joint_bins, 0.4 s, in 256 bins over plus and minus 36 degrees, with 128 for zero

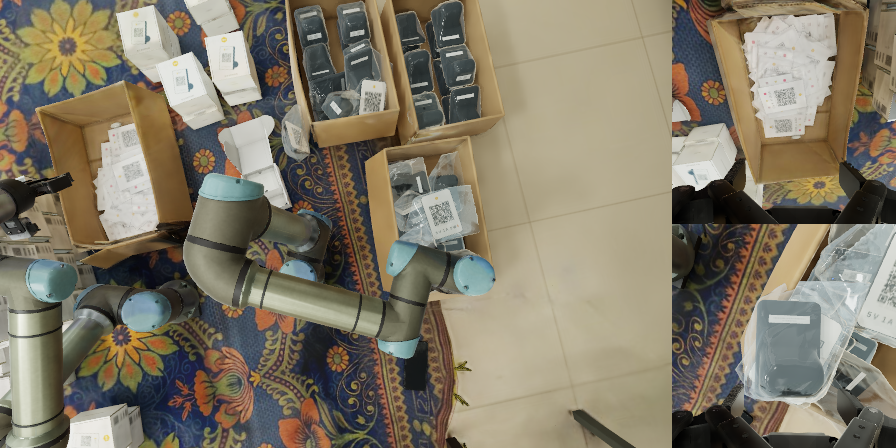R joints -27 -109 112 -97 -96 39, -70 -606 294, -10 0 -99, 41 -91 -4, 88. L joints 72 -126 113 -104 -81 -14, 378 290 417, 47 2 -88, 2 100 3, 88. Camera 68 -365 1240, 7 -1 -100, -21 -98 0

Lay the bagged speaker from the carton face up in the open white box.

147 128 141 109 108 150 255 128 128 128 128 128 128 255
